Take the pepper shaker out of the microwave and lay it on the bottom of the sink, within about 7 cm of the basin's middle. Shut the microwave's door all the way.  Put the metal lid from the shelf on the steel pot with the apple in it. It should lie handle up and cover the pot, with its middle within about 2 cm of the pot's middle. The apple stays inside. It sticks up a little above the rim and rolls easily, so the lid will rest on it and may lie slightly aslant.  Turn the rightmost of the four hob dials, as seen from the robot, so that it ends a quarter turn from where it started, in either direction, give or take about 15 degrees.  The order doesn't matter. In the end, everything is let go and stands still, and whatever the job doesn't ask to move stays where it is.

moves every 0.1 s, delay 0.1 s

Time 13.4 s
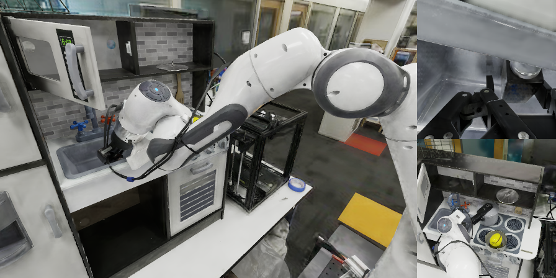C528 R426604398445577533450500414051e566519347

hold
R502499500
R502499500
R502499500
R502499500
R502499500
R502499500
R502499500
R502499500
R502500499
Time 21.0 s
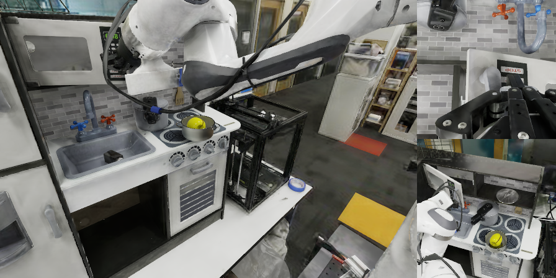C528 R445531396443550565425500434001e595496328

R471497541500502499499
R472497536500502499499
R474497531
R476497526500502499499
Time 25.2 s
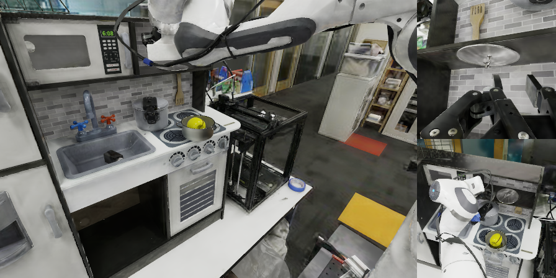C528 R468525438481556581403504475040e589500337

R506502516496508503500
R505501513497507503500
R504501510497506503500
R504501508497506503500
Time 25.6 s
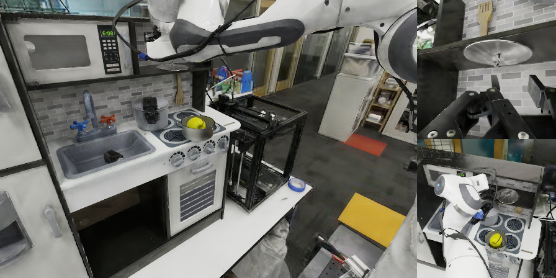C528 R469525444486557581402503480040e586503340

R504501507498505503500
R504501506498505503500
R505501505498505503500
R504500502498504503500
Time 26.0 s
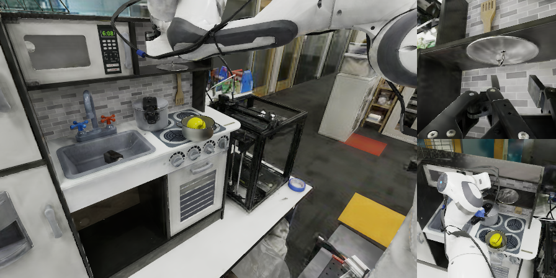C528 R470526447488558581401503483040e584504342

R503500500498503503500
R503500498498503503500
R503501497498503503500
R503501496498502503500
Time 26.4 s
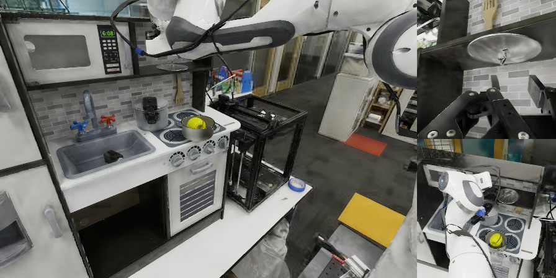C528 R470525448489558581401503484040e583505343

R503501496498502503500
R503501496499502502500
R504500497
R504500497
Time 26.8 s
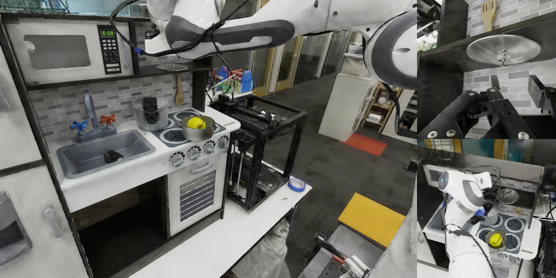C528 R469526447489559580401501486040e583505343

R504500498
R504500498
R503500498
R503501498
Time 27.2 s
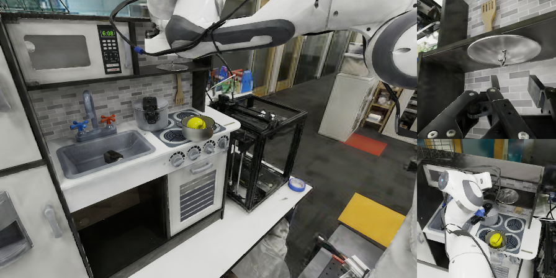C528 R470525447489559580401500486040e583505343

R502501498
R502502498
hold
hold
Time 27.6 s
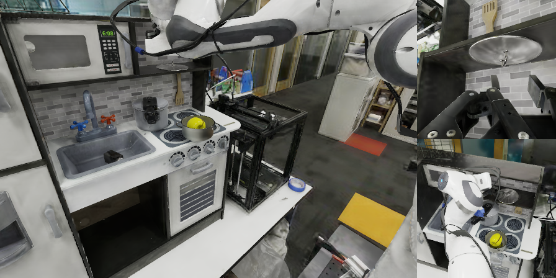C528 R470526447489559580401501486040e584504342

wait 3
R499499501
R498499501
R498499501
R498499501
R498499501
R497507514
R496514525
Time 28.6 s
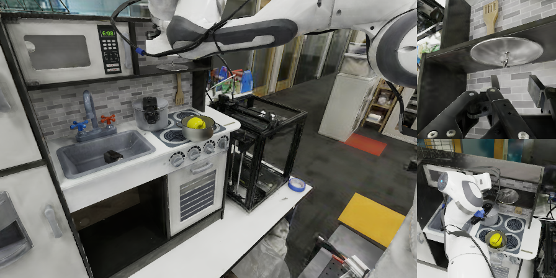C528 R471526447490559580401501487040e584504342

R494519532
R492521534
R490518532
R489513528
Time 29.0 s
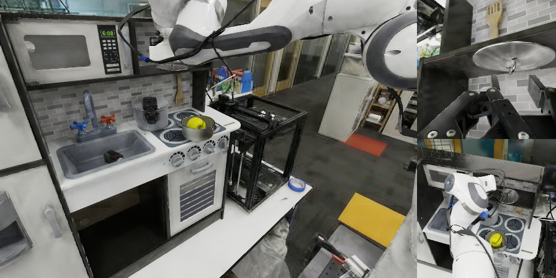C528 R472531453491559580401501487040e583506345

R489509524
R490505520
R491503518501498500495
R492502517501498500495
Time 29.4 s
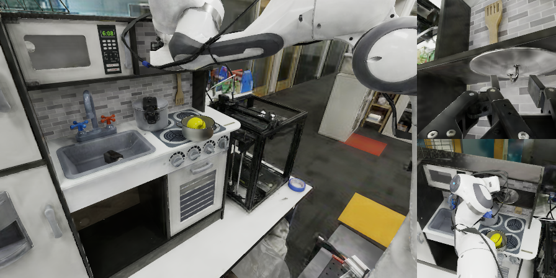C528 R470535458490560580401500488038e581508348

R492503517
R493504518
R493505518
R493503516
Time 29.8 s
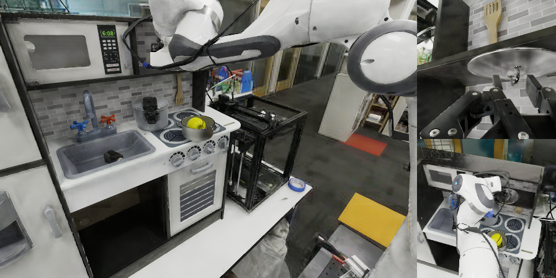C528 R470536460490560580401499488034e580509349

R493501514
R493500511
R493499510502498499466
R494499509502498499466
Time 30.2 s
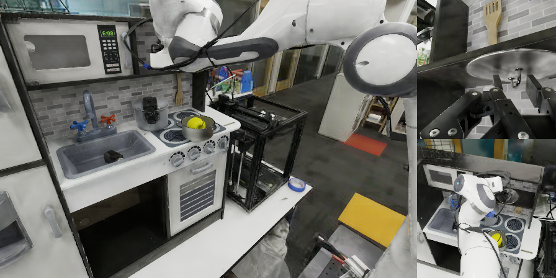C528 R470537461490560580401499488033e579510350

R494498509502498499469
R495499508501498499479
R496500507501498499488
R498500504
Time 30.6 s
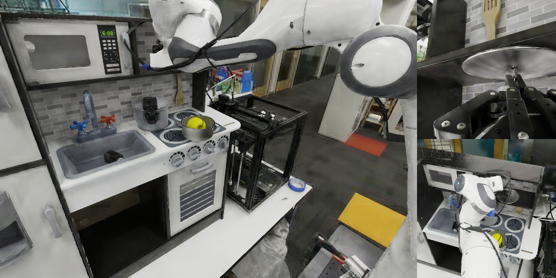C528 R469537463489559580401500487005e578511351

hold
hold
R500500498
R500500498
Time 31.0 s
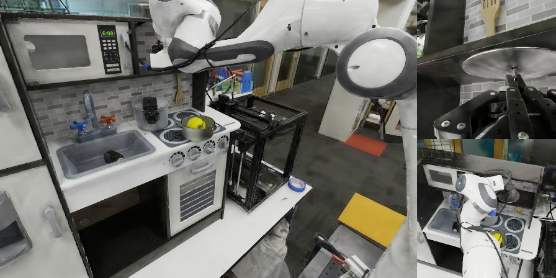C528 R468537464489558580401500486004e578512352

R501500498
hold
hold
hold
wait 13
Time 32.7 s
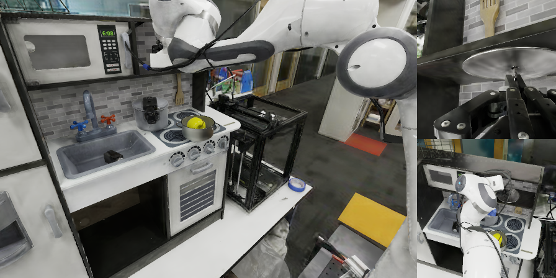C528 R468537464489558580401500486004e578512352

hold
hold
hold
R506492489
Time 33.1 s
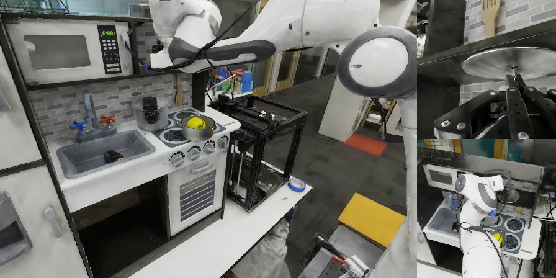C528 R468536463489558580401500486004e579511351

R512484479
R519484466
R524488457
R526495454
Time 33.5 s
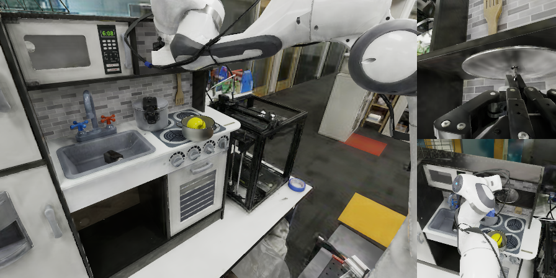C528 R471532457489558581401501485004e583507347

R528501452
R529503452
R528504454
R527504453498500502496
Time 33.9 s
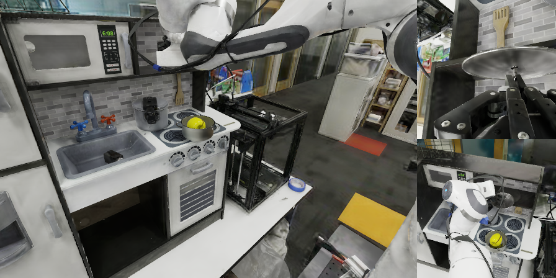C528 R479532445490558581401503486004e591500337

R526505453498500503496
R523505455498499503496
R518518462498499504496
R513529468499499504496
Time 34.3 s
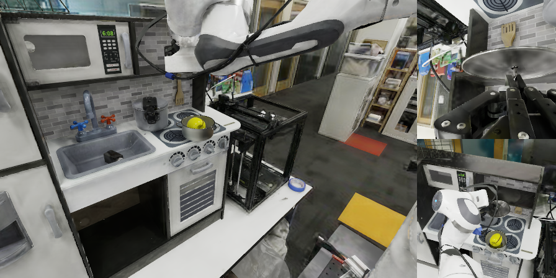C528 R485533434491558581401504486004e598495329

R509536475498500504496
R503541483499500504496
R499541489500500504496
R495538493501499504496
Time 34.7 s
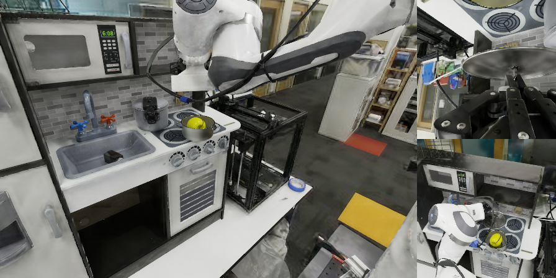C528 R490546426491559580401503486004e603494324

R494527496500499504496
R492521497500499504496
R491516499500499504496
R490515500500499504496
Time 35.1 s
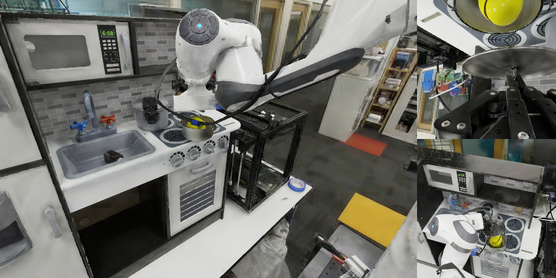C528 R491555424491559580401503486004e603494324

R489514500500499504496
R488512501500500504496
R488510502500500503496
R487508502500499503496
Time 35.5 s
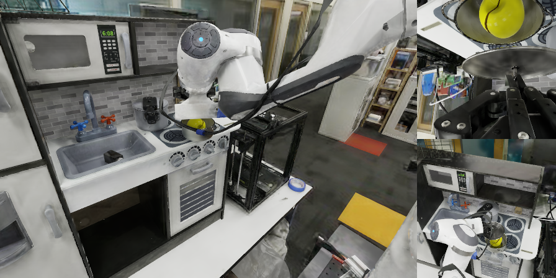C528 R492560424491559580401503486004e603494324

R486508502500499504496
R486507501500499504496
R486507501500499504496
R486504502500499504496
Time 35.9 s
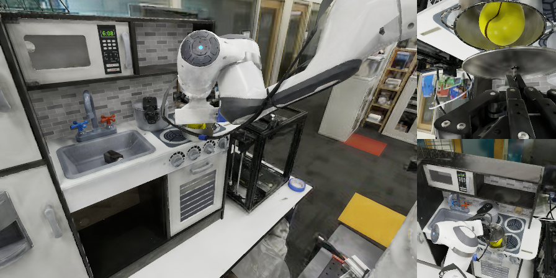C528 R492563423491559580401503486004e602494324

R486501502500499504496
R486499502500499504496
R486498502500499503496
R487498502500500503496
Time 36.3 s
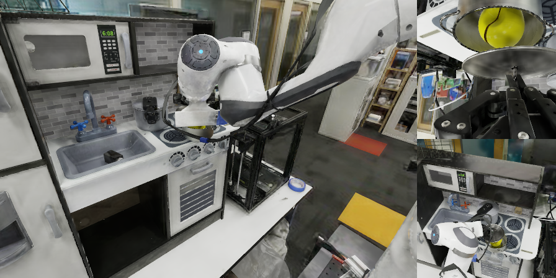C528 R492564423490559580401503486004e602494325

R487498502500500503496
R488498503499500503496
R489497504
R492497505
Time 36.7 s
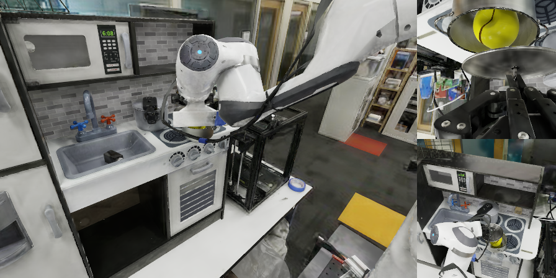C528 R489564423489559580401501485005e601494325

R496499504
R499500502
hold
hold
